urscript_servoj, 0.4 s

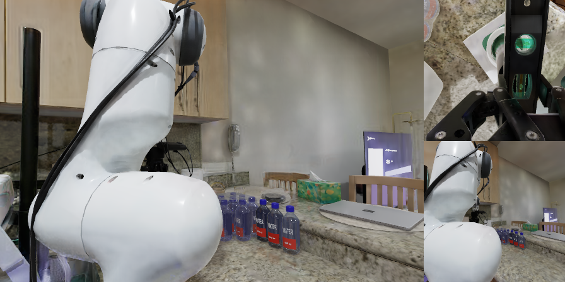R joints 29 8 35 -110 -5 117 -50, 272 525 266, 0 0 -100, -90 -45 0, 40. Camera -79 -286 417, 62 79 3, 79 -62 -3
servoj([0.5088, 0.1448, 0.6090, -1.9131, -0.0813, 2.0488, -0.8663])
rq_move(139)

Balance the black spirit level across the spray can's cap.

servoj([0.5073, 0.1346, 0.6125, -1.9258, -0.0787, 2.0604, -0.8662])
rq_move(255)
